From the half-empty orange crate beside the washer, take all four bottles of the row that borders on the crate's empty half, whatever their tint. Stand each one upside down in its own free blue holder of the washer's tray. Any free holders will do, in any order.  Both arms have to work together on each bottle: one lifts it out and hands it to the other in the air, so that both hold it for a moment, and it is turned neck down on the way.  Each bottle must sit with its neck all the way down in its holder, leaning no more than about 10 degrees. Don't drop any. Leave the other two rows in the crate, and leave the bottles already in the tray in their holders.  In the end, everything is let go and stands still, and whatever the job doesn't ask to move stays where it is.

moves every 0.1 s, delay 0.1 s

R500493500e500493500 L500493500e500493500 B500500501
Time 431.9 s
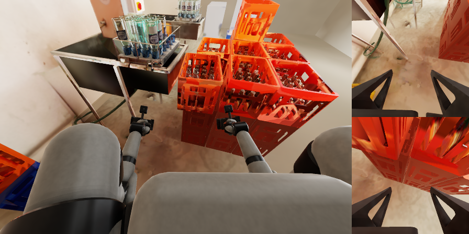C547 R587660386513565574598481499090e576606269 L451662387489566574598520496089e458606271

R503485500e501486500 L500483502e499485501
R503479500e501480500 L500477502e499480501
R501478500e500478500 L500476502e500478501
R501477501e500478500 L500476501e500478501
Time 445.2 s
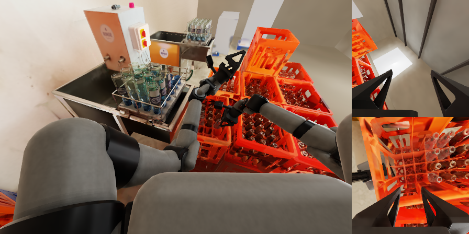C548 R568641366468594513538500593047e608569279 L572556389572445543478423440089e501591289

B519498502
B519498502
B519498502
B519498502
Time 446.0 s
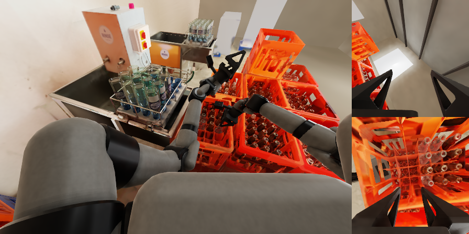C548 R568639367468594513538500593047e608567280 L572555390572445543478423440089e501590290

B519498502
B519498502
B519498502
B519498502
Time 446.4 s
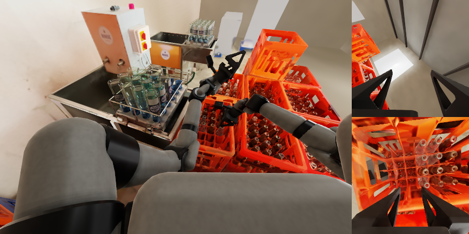C547 R568638364468594513538500593047e608566277 L572554388572445544478423440089e501589287

B519498502
B519498502
B519498503
B519498503
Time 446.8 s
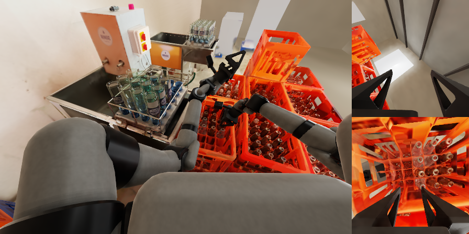C547 R568639368468594513537500593047e609567281 L572554391571445544479423439089e502590290

B519498502
B519498502
B519498502
B519498502
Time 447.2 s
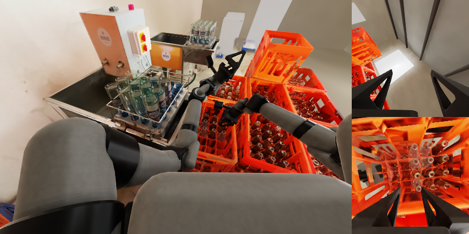C548 R571642365468594513537500593047e612570279 L575557389571445544479423439089e505593287

B519498503
B519498503
B519498502
B519498502
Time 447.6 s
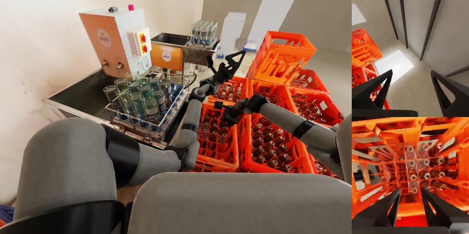C548 R568640365468594513538500593047e608568278 L572555389571445544478423440089e501591288

B514499502
B510499501
hold
hold
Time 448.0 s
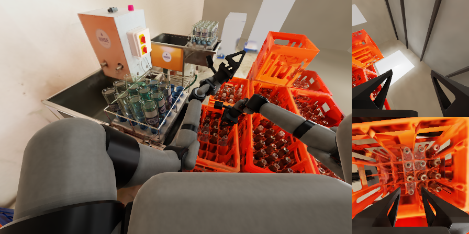C548 R568639365468594513537500593047e609567278 L572555388571445544479423439089e502590287

hold
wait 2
R499508500
R498516499
R498533498
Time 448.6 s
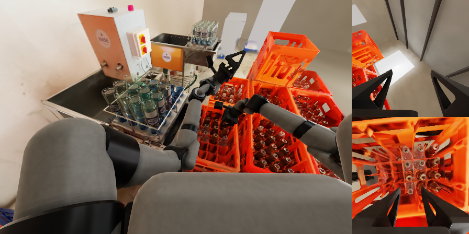C548 R569641365468594513537500593047e608568278 L572555388571445544479423439089e502590287

R495547497
R495557494
R493556495
R493549497
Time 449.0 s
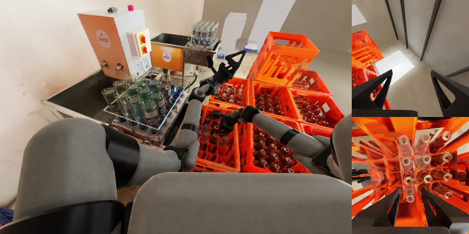C548 R569661364469594513537500593047e602577279 L572555388571445544479423439089e502590287

R493543498500499501500
R495531500
R496522501
R496515501
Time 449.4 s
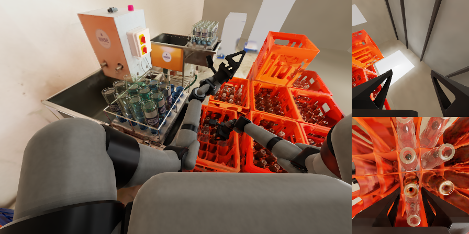C548 R568675363469594511536501593047e595583280 L572555388571445544479423439089e502590287

R497513501
R498508500
R499504500
R498500501501500501460
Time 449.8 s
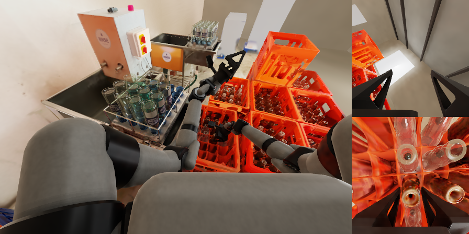C548 R567679363468594511536501593047e592584282 L572555388571445544479423439089e502590287

R499500500501500500460
R500500500501501500462
R500501500501501500462
R499501499501500500462
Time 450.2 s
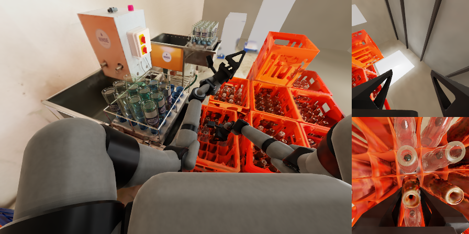C548 R567679364468594512536500593038e592585282 L572555388571445544479423439089e502590287

hold
hold
hold
hold
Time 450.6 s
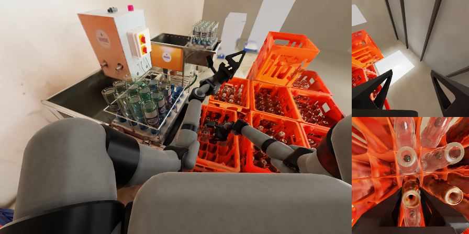C548 R566679364468594513536500593038e593585281 L572555388571445544479423439089e502590287

R501492500
R500484500
R501462502
R501445504
R501435505
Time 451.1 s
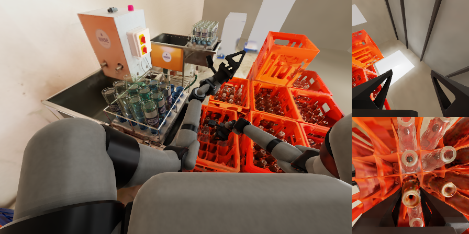C548 R566668363468594513537500593038e598581278 L572555388571445544479423439089e502590287

R503434505
R503435505
R502438504
R509439507495506506490
